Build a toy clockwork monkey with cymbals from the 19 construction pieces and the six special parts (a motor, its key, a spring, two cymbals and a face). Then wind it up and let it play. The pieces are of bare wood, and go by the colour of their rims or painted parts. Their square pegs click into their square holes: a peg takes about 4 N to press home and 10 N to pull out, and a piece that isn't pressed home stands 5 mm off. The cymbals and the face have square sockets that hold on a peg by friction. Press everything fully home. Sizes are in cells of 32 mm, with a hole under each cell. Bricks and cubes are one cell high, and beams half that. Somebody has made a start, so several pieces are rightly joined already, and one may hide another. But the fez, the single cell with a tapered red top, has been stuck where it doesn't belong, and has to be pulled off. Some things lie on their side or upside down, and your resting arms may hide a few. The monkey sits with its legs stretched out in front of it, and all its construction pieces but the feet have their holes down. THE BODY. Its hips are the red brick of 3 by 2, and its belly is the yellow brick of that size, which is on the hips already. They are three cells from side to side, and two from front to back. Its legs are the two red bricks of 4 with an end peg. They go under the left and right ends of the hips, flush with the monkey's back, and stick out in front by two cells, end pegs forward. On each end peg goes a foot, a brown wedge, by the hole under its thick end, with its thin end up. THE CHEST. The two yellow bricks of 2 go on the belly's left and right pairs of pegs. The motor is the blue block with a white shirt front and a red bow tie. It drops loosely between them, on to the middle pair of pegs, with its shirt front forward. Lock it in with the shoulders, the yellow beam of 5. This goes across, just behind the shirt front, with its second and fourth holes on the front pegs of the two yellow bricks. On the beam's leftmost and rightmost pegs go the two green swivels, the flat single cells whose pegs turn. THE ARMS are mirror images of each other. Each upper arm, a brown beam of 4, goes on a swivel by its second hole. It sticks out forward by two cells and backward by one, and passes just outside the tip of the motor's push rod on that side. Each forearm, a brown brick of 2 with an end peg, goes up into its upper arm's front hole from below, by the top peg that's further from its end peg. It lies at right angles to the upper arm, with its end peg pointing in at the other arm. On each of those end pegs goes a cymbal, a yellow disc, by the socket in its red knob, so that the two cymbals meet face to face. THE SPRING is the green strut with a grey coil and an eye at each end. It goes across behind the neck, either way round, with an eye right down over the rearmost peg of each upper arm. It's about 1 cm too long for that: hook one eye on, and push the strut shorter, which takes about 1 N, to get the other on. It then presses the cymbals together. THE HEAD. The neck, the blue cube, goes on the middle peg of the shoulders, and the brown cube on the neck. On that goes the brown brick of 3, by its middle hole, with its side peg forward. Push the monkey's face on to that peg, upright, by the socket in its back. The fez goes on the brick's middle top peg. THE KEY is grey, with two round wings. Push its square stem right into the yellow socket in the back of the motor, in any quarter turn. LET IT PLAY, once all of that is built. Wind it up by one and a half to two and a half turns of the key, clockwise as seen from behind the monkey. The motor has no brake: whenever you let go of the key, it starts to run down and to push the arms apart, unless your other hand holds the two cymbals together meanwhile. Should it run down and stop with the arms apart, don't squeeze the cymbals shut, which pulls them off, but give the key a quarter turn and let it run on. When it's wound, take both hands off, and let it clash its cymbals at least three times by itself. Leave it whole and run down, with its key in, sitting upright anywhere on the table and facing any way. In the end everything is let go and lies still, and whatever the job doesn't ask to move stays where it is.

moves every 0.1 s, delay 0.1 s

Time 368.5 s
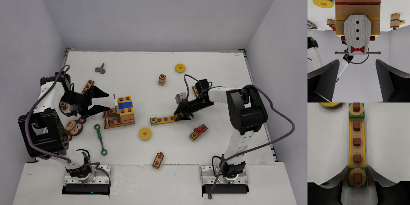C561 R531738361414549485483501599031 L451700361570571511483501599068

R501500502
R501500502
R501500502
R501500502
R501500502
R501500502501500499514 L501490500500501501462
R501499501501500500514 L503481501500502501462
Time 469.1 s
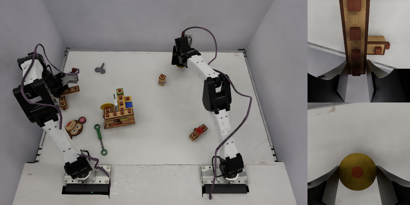C561 R543732446510571570599500486063 L380727388521597514533506406032

L505512493496500497490
L505512493496500497490
L505511493496500497490
L504511493496500497490
L503507495497500497490
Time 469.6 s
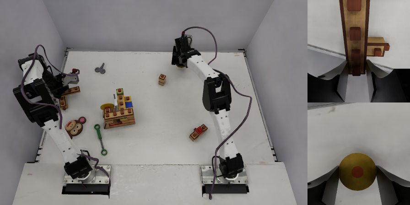C561 R543732446510571570599500486063 L380729387522597512533504406032

L503503496
L502500497
L501498497
L501498497
L500498498
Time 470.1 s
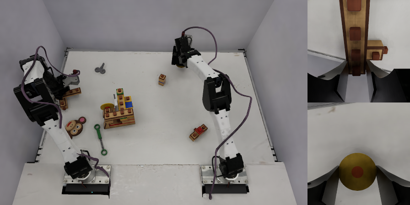C561 R543732446510571570599500486063 L381731387524597511533503406032

L499498499
hold
L499498501
L499498501
L499498502
L499498502
L499498502
L499498502
L501499502
L503500503
L503501503
L504501503
L503502502
L503503502
L503503502
L503503502
L503502502
L503502502
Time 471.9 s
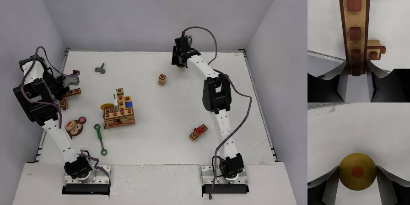C561 R543732446510571570599500486063 L381731386524596510533502406032

L503502502
L503500502
L502499502
L501498501
L500498501
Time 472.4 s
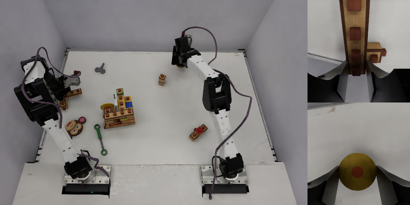C561 R543732446510571570599500486063 L382732387524596510533502406032

L500498500
L500498500
L500498500
L500498500
L500498500
L500498500
hold
L500498500
hold
L500500499
L501501499
L501502499499500501490
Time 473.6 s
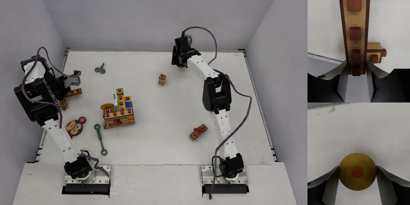C561 R543732446510571570599500486063 L382732387524596510533502406032

L500503500
L500504500
L499505499499499500490
L499507499
L499508499498500500490
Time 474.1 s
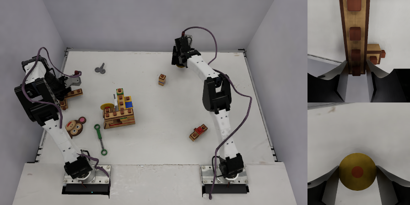C561 R543732446510571570599500486063 L383732386524597510534501406032

L499508499
L499508499
L499508499
L499508499
L499508499
L499508499
L499508499
L499507499
L499507499
L499507499
L499507499
hold
L500498498
L500498499
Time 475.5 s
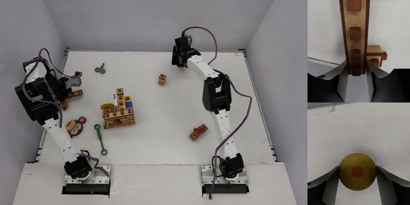C561 R543732446510571570599500486063 L383735386524597509534500406032

L500498499
L500498498
L500498498
L500498499
L500498499
L500498499
L500498499
L501504498499499500490
L501510497
L502513495497499500490
L503516493496499499490
L503515493496499499490
L503515494496499499490
L503515494496499499490
L503515494496499499490
L502510496498499500490
L500505498499499500490
L500502500500499501490
L499499501501499501490
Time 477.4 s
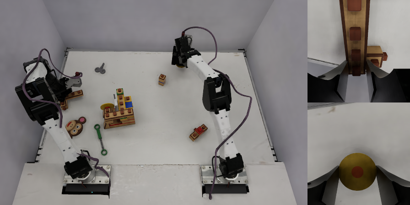C561 R543732446510571570599500486063 L383735386524597509534500406032

hold
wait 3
R492493495500500502490 L499489501
R483485490500501504490 L499479501
R472471480501502507490 L507463502501498499490
R461454472502503511490 L514446504503496499490
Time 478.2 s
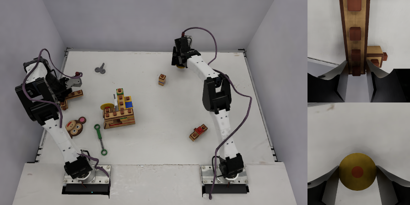C561 R542733444510573568599500486063 L383734385524597507535499406032

R453438464504503514490 L528433508506491497490
R464441476506503513490 L526441508507492497490
R467440475506504514490 L536436507508489495490
R470447471504506514490 L543434507509486492490
R468453460501506515490 L553430506510482489490
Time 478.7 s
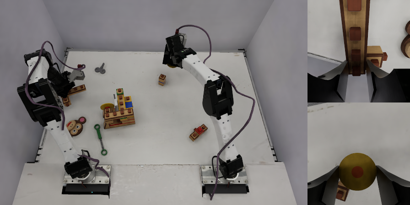C561 R527716433502571571598513485063 L392721386525596509544497410032

R475464467500505512490 L543441506510486490490
R472458463501504513490 L547439504509485488490
R472454460502505515490 L549441501508484487490
R474453450500506516490 L559439497507482484490
R480460462501505513490 L548446499508487487490
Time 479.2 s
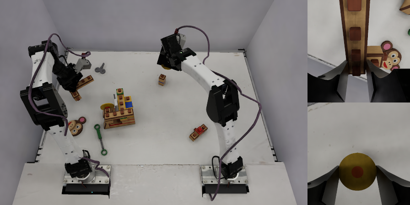C561 R518704418496572570595524481063 L409708385531594516559494420032

R478457461501505515490 L551444496508487485490
R483465463500505514490 L546450493506487485490
R486472458498505513490 L548453491504487484490
R485470456498504513490 L550454489504488483490
R488474469499504511490 L539461491504492486490
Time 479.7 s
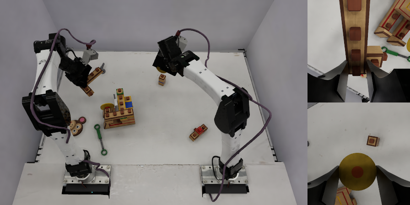C561 R511691403489570570590537478063 L425695383539589523569488429032

R490475469499504511490 L537463489503492486490
R492477467499504511490 L539465487502492485490
R492478459497504511490 L545463485501492483490
R492480467498503510490 L538466487503494485490
R493476467499503511490 L535467489501495485490
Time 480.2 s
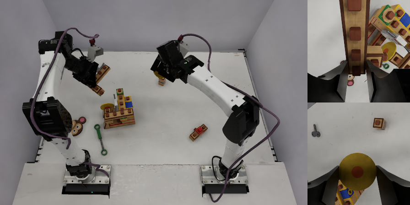C561 R508683390483570570585546475063 L438689378546585524574477437032

R496479465498504511490 L533472489498495485490
R497481458496504512490 L537474488496496484490
R495483466497503510490 L532476490498498486490
R498482466497503511490 L531476490497498486490
R500485464497504511490 L530476488495498485490
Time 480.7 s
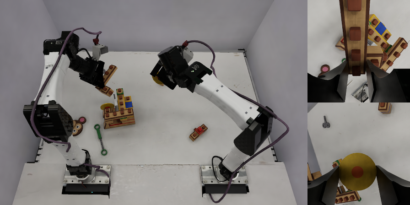C561 R507676379477568570579555472063 L447686374554582520575464445032

R501488456495504512490 L534476486493497484490
R499488465496503510490 L529477489496499486490
R501485466496504511490 L530478489495498486490
R503488466495504511490 L531478487493498485490
R504493462494504510490 L533479486492498484490
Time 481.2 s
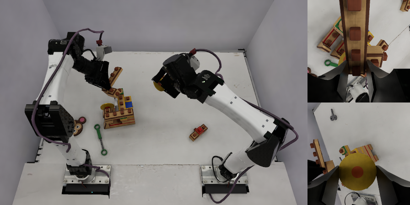C561 R508671365472567568571562468063 L455684369561578513574451453032

R505492461494503510490 L538479481487498483490
R506491464495504511490 L541480478484497482490
R504496476495503508490 L543481475481497481490
R501501487496503505490 L543483474478496481490
R498503497497502502490 L541482474477496482490
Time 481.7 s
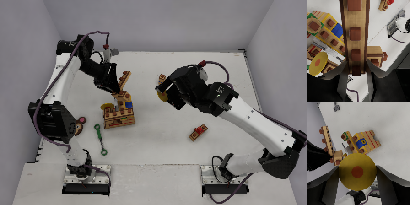C561 R511667353466566567564568465063 L467683362570572500568434468032

R497506499497501501490 L539481476477495482490
R497506499 L538483476476496483490
R497506499 L536485477476496484490
R497504499 L535486479476496484490
R497504499 L533487482478496485490
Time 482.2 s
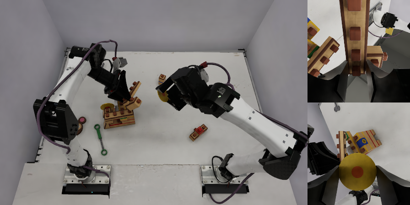C561 R511667353466567566562569463063 L478683352577561483562421496032

R497504499 L526486489484496487490
R497503499 L522486494487497488490
R497503499 L520486496489497488490
L519488496490498488490
L517490496491498489490
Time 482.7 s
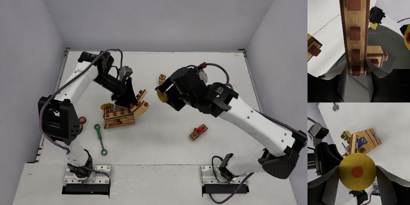C561 R510668353466568565563568462063 L485684346580553474558420515032

L515490498493499489490
L513490500495499490490
L512491500496499490490
L512492500496499490490
L511490501497499490490
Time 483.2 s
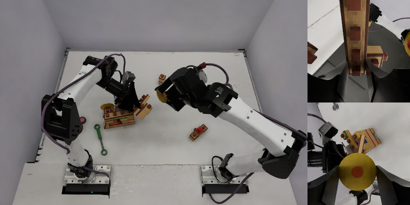C561 R510668353466568565563568462063 L487686345582549470556421524032

L509488502499499491490
L508486504501499491490
L507485503501500491490
L507484503501500491490
L506484503501500491490
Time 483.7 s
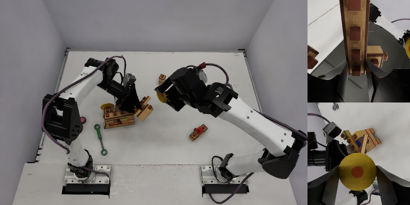C561 R510668353466568565563568462063 L488687344583548470555421526032

L506485503502500492490
L505488503502500493490
L503491503502500495490
L502493503502500497490
L501496502
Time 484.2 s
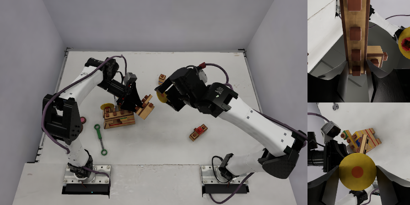C561 R510668353466568565563568462063 L490684345586542470550417527032

hold
hold
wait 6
R499495496499499497490 L501496493503501503490
R497491491497497494490 L502490486506502505490
R496483481495494489490 L503485479508503507490
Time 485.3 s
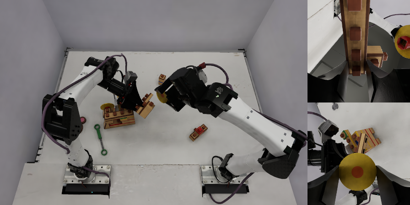C561 R510669352466569564564567462063 L490683345586542470549417525032

R497477476494492487490 L501482477509502509490
R503482477495493488490 L499484482508500508490
R510491477494494486490 L497491491505498507490
R514498479494495485490 L497498497501497506490
R512498480495495486490 L497502500500498505490
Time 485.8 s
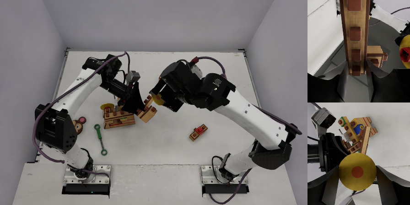C561 R506661344468577556574557464063 L492678338583548471553417515032

R510499486497496489490 L497502500500498505490
R509504491498498491490 L497501500500498504490
R507505496500499494490 L497501500500498504490
R503506498501500496490 L498500499501499503490
R500506499502500497490 L498499499
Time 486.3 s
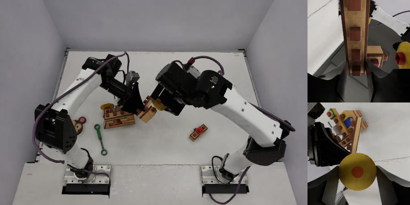C561 R506662339472581551579550465063 L491679338582550472556419517032

R500508500501501497490 L499498499
R498508501 L499497499
R499504503 L500498499
R499502504
R500500505
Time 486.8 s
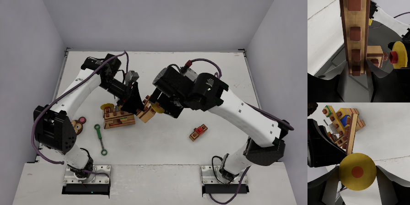C561 R505664338473582551581548466063 L491678338581551473556419516032

R500500505
R500500505
R501500505
R501500504
R501500503
hold
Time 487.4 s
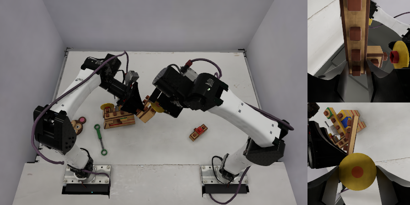C561 R506664339474581552580548465063 L491678338581551473557419516032

hold
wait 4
R500501499501500501490
R499502498
R500503498
R500499496502500502490
